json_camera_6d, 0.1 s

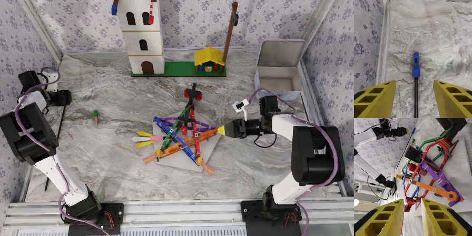R 161 43 938, -95 9 30, 30 -3 95, 23. L -487 -88 1083, -1 -14 99, 100 -2 1, 51. Camera 953, -2 -49 -87
{"right": {"position": [0.161, 0.043, 0.938], "rotation": [-0.097, -0.995, -0.004, 0.302, -0.033, 0.953], "gripper": 0.023}, "left": {"position": [-0.487, -0.088, 1.083], "rotation": [-0.019, -0.990, -0.139, 1.000, -0.020, 0.008], "gripper": 0.051}}

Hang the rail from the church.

{"right": {"position": [0.161, 0.043, 0.938], "rotation": [-0.097, -0.995, -0.004, 0.302, -0.033, 0.953], "gripper": 0.023}, "left": {"position": [-0.484, -0.078, 1.090], "rotation": [-0.022, -0.994, -0.103, 1.000, -0.020, -0.017], "gripper": 0.052}}
